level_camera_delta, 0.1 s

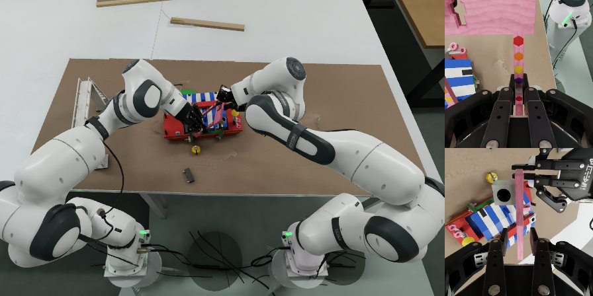R 14 790 585, -55 80 25, -79 -59 16, 35. L -53 857 520, 60 78 -14, -12 -9 -99, 11. Camera 1126, 2 89 46, 100 -2 0

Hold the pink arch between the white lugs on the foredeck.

R496502500500500501499 L500500500500500500489
